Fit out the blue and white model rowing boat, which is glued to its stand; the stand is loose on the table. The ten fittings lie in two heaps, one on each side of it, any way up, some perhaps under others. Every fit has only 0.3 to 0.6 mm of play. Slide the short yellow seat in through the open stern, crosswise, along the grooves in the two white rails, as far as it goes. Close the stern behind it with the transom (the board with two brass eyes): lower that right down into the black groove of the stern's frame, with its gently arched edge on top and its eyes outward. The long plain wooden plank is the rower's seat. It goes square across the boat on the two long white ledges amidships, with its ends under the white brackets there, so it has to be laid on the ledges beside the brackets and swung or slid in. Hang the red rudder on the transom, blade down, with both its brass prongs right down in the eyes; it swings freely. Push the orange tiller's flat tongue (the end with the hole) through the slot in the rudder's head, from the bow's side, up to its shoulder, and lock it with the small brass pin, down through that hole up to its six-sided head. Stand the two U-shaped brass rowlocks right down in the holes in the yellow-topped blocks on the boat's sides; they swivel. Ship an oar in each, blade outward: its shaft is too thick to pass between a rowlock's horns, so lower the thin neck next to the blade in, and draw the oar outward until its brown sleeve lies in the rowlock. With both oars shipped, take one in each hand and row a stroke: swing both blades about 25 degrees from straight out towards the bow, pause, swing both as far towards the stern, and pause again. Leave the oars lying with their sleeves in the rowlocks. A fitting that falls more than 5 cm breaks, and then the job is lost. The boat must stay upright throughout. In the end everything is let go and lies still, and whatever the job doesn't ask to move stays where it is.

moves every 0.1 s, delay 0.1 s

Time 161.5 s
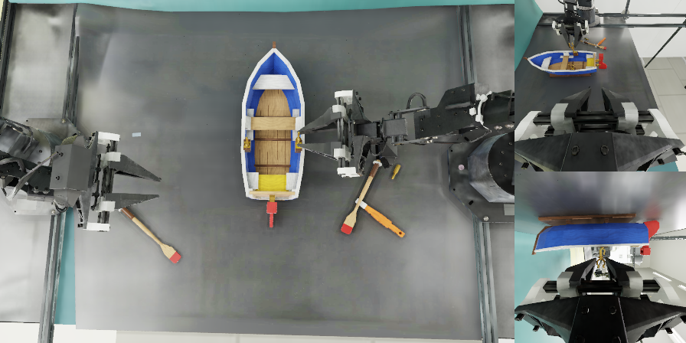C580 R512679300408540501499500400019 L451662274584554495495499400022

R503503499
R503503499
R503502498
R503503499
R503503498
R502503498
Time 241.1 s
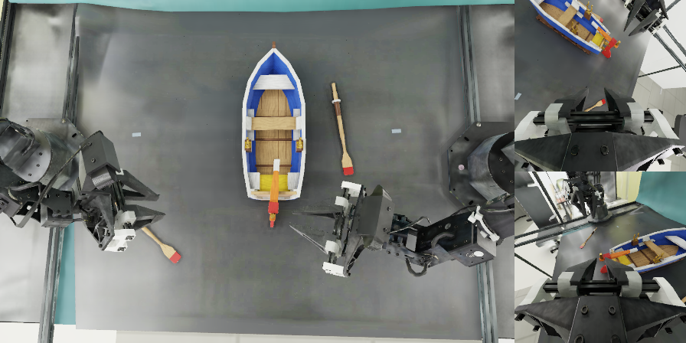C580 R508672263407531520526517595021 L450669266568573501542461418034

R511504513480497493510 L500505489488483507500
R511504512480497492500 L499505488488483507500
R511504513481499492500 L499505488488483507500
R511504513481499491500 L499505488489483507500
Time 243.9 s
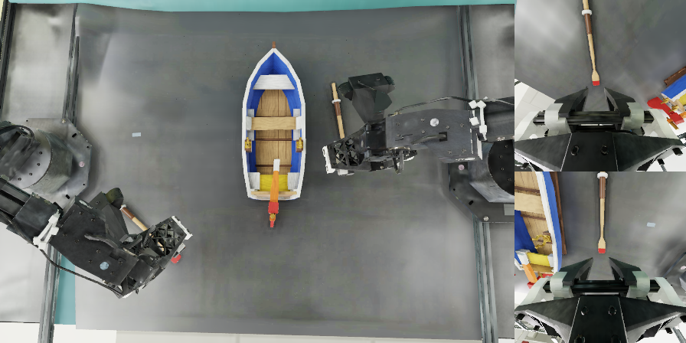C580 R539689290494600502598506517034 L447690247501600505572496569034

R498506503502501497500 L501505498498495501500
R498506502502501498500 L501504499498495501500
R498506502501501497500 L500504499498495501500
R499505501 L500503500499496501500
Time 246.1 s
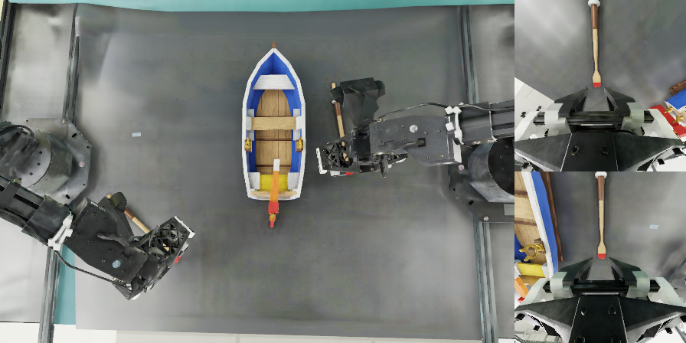C580 R538695291498600504599501515034 L448694246499600502567499574034

R504511500 L500512500
R505511500 L500512500
R506511500 L500512500
R506511500 L499513500
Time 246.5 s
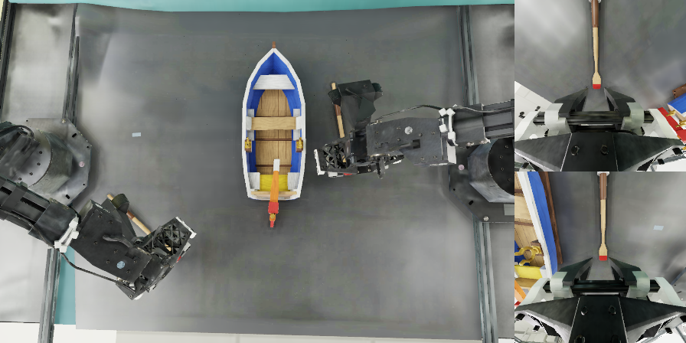C580 R537697291498600504599501515034 L448697245499600502566499575034

R506511500 L499513500
R506511500501501499500 L499512500
R506510500 L499511501
R506510500 L499511501
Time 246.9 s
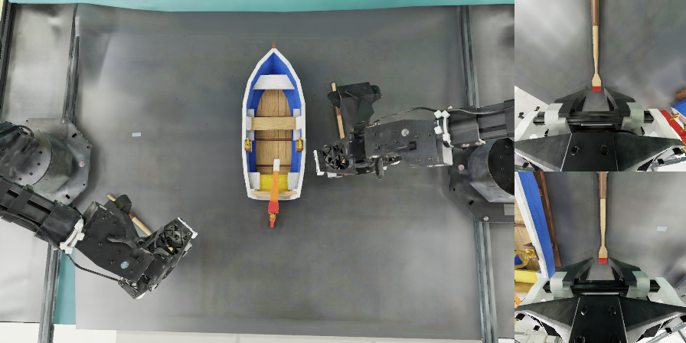C580 R537700291498600504599502515034 L448700245499600502566499575034

R506510499 L499510500
R506509499 L499510500
R505508499 L499509500
R506508499 L499509501
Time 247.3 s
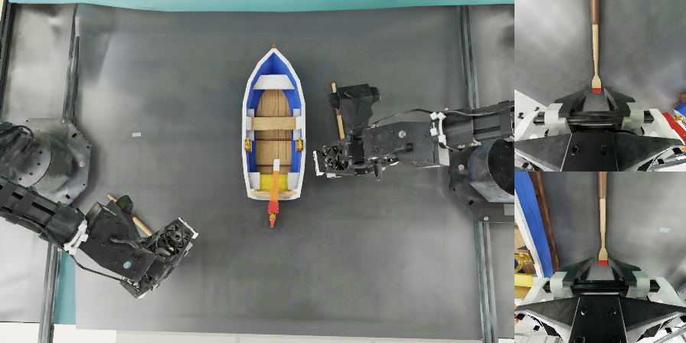C580 R537702292498600505599502515034 L448702245499600502566499575034

R506506499 L498507501
R507504499 L498506501
R500500500500500500500 L500500500500500500500
L500500500
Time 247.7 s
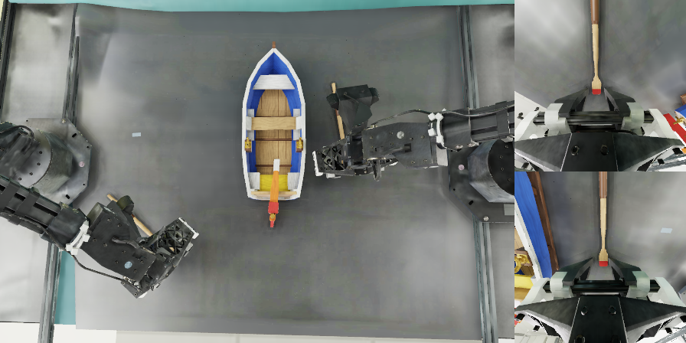C580 R537703292498600505599502515034 L448702245499600502566499575034

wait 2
R504500499 L499500501
R506499499500500498500 L500499501500500501500
R508498498
R507500498 L500501501
R504502498 L500503499
R504503498 L500504499
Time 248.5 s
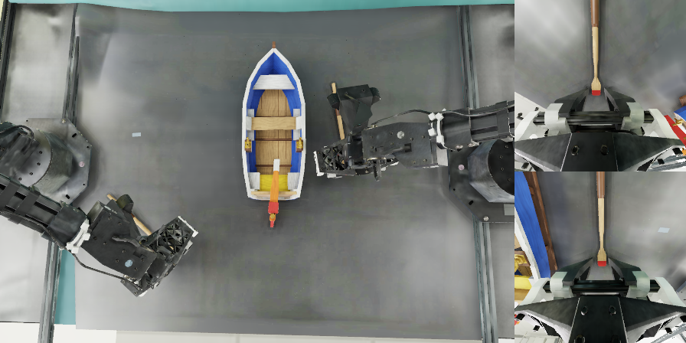C580 R538702292499600505599500515034 L448702246498600503566499575034

R505505498 L500505500
R506505498 L499505500
R505503499 L499505500
R500500500500500500500 L500500500500500500500
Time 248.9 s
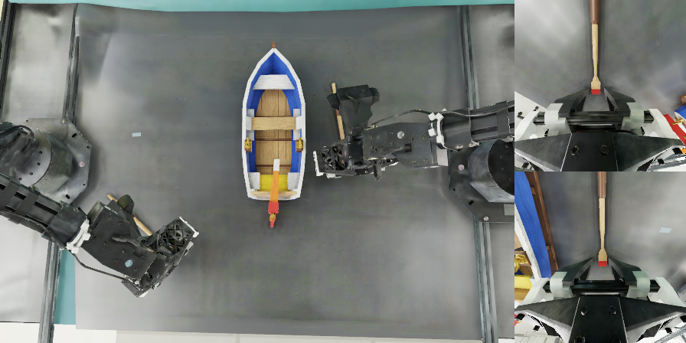C580 R537703292498600505599501515034 L448703246499600502566499575034

L500500500
R500499500
hold
R501489499 L499490500
R503480498 L499481500501500501500
R503472498 L499473500
R502469497499500501500 L502469497
R501478497 L503478497
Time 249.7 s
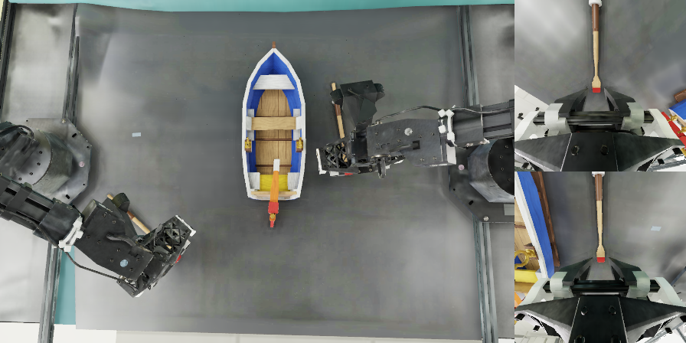C580 R539697292499600505599500514034 L447697247497600503566499575034

R500488497 L502488497
R500495498 L503494496
R498496498 L503495496
R499496498 L503495497
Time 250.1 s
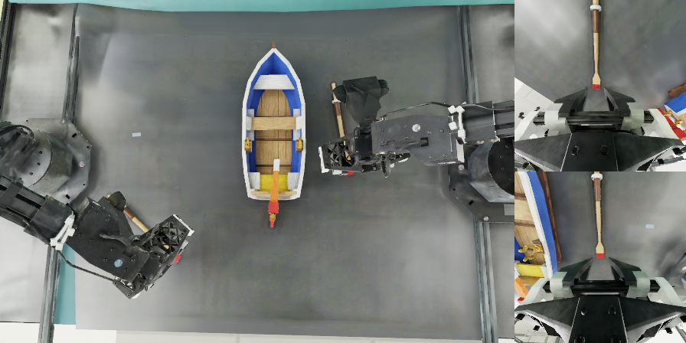C580 R539694291500600505599500514034 L447694247497600503566499576034

R499496498 L502496497
R499498498 L502496497
L501498498
hold
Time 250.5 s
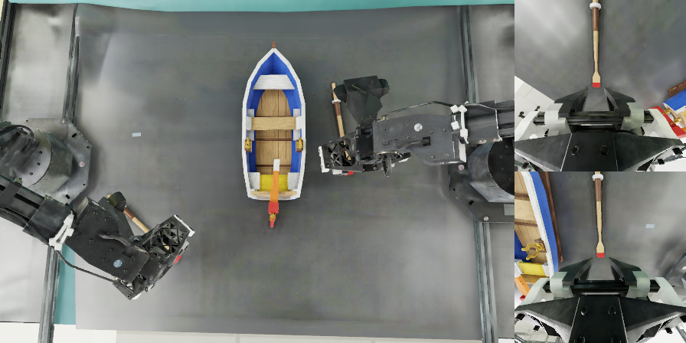C580 R539693291499600504599501514034 L448693246498600503566499576034

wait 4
R500503500 L500503499500501501500
R499506500 L500506499
R500508500 L500508499
R501510500 L499511500
R503512500 L499513501
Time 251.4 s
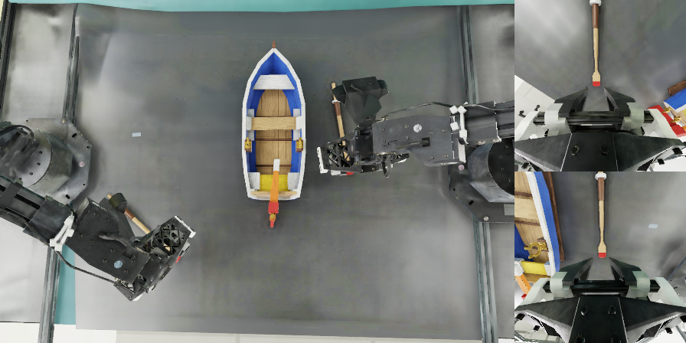C580 R538693291497600504599502514034 L449693245499600502565499576034

R504513500 L498513502
R505514500 L497514502
R506515500501500497500 L496515502
R507514501501500497500 L496515503
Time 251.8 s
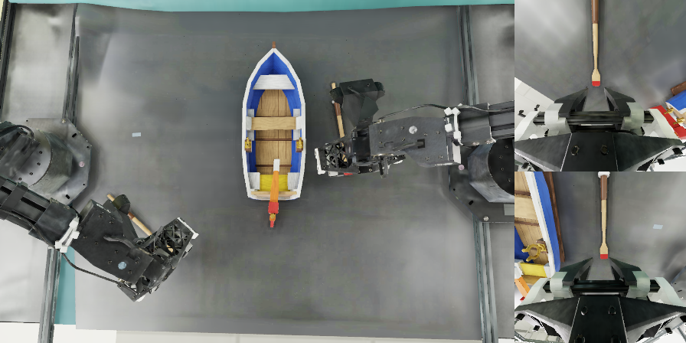C580 R537695291496600504599503515034 L450695245499600502565499576034

R507515500500500497500 L495515503
R507515501 L494515504
R507515502 L494515504
R508514501 L494515504502501502500
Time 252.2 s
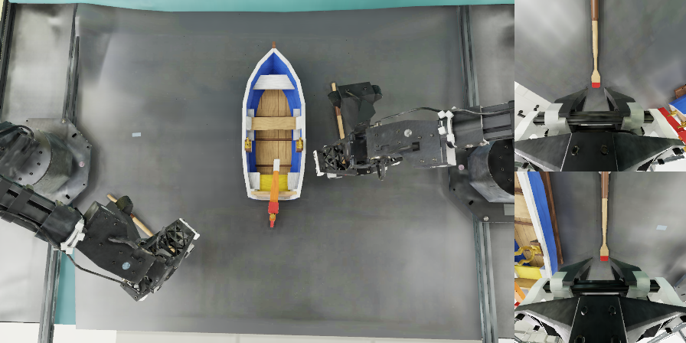C580 R537698291496600504599503515034 L450698245499600502565499576034

R508513501500501497500 L494514504
R507513501 L494513504
R507512501 L494513504
R508511501 L494512504
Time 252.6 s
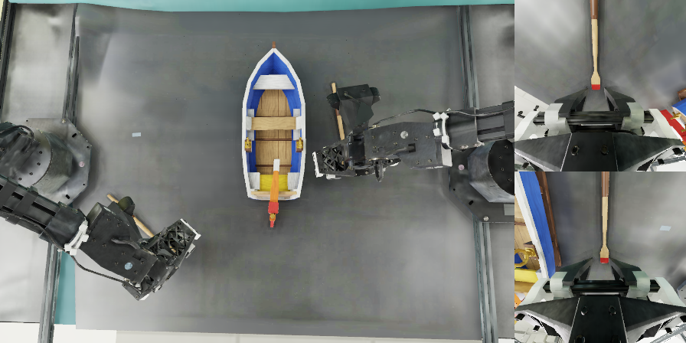C580 R536700291497600504599503515034 L450700245500600502566499575034

R507510501 L494511504
R508509501 L494510504
R507508502 L494509504501501503500
R508507502 L494508504
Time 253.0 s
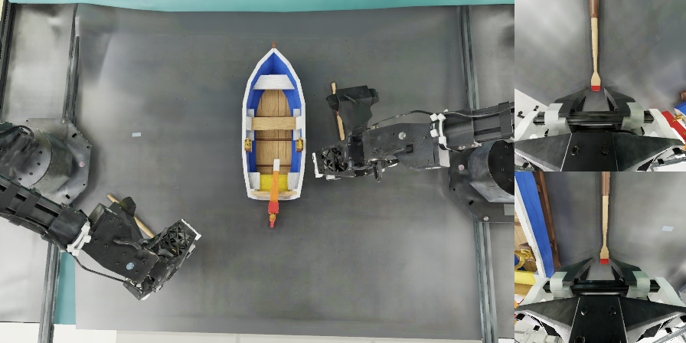C580 R536701291497600504599503515034 L450702245500600502566499575034

R508507502 L494507504
R508507502 L495507505
R508507502 L496505504
R500500500500500500500 L500500500500500500500
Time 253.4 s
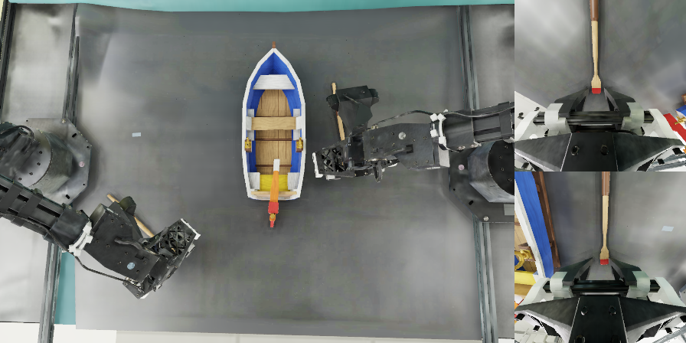C580 R537702291497600504599503515034 L449703245498600502566499575034

L500500500
R500499500
hold
hold
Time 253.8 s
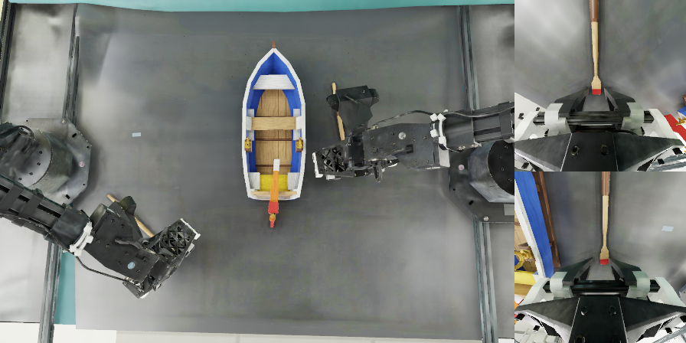C580 R537702291497600504599503515034 L448703245498600502567500575034

hold
R502491501 L500489501
R505483500500501498500 L500479501
R505475500 L501469500500500500500
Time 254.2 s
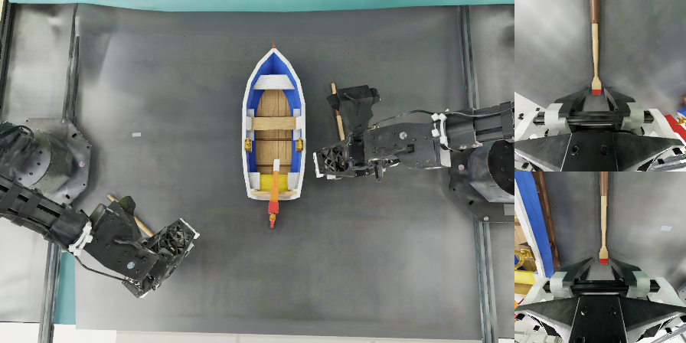C580 R537700291498600504599502515034 L448702246497600503567500575034

R504473501500501499500 L503466499
R502481500 L504475498
R499490500 L505485498
R498496501 L504492498
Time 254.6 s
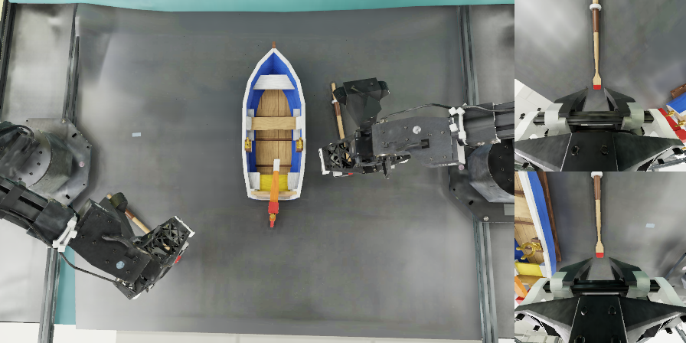C580 R539694291500600505599500514034 L447695246496600504567500575034

R497497500 L505493497
R498498500 L506493497
R497497500 L505493498
R498498500 L504495498
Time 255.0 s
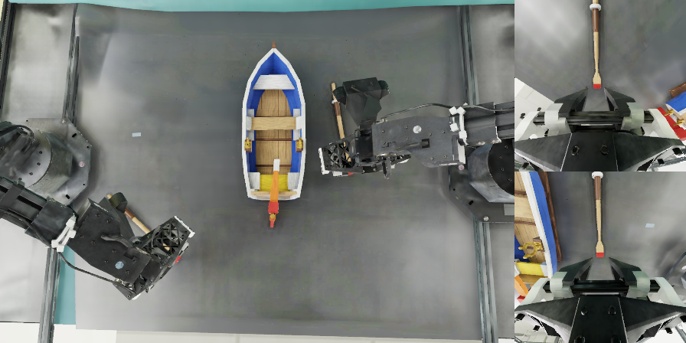C580 R539693291500600505599500514034 L448694246497600503567500575034

L502497499
hold
L502499500
hold
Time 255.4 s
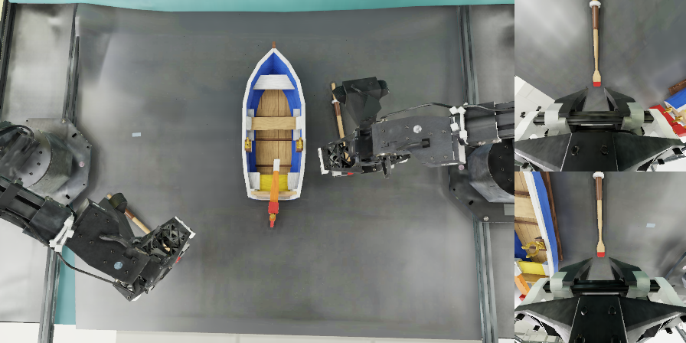C580 R539693291499600504599500514034 L448693245498600503566500575034

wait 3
R500503500 L499503500
R500506500 L500506500
R501508500 L499508500
R502511501 L499510501
R504513501 L497513502
R505513501 L495514502
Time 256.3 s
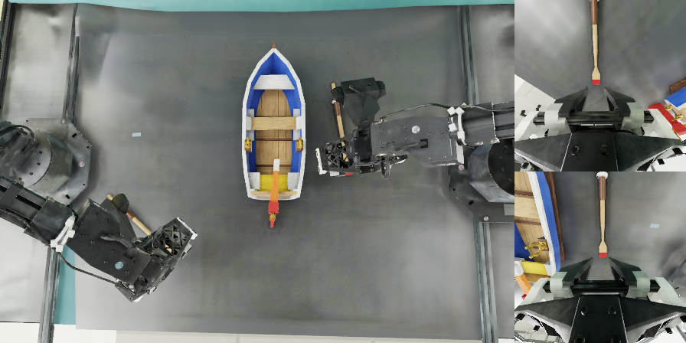C580 R537694291497600504599502514034 L449693245499600501566499575034

R506514501 L495515503
R506515501 L494516503
R507514501 L495515504502500502500
R508514502501500497500 L495515503
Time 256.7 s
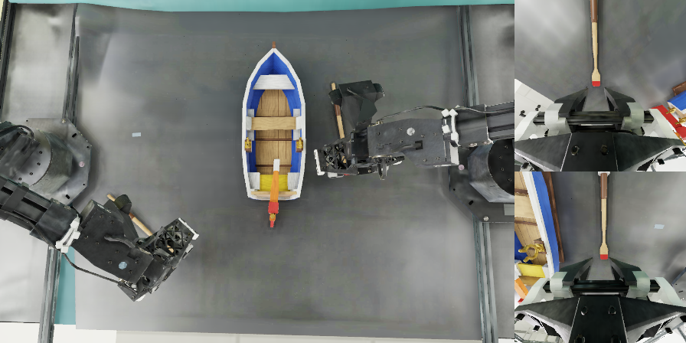C580 R537696291497600504599503515034 L450696245500600501566499575034

R507514502 L495515503
R507514501 L495515503
R507514501 L494514503
R507513501 L494514503
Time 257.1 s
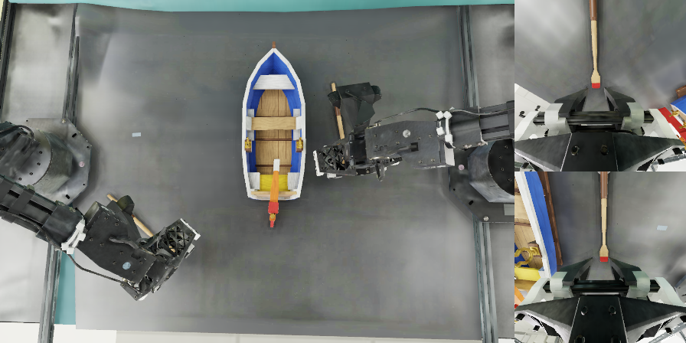C580 R537699291497600505599502515034 L450699245500600501567499575034

R507513501 L494513504
R508512501 L494513504
R508511501 L493512503
R508510501 L494511503
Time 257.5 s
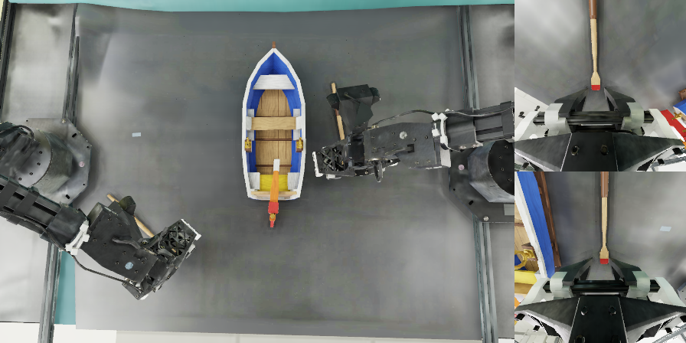C580 R537701291497600505599502515034 L450701245500600501567499575034

R508509501 L494510504
R508508501 L494508504
R508507501 L494507503
R507506501 L494507503
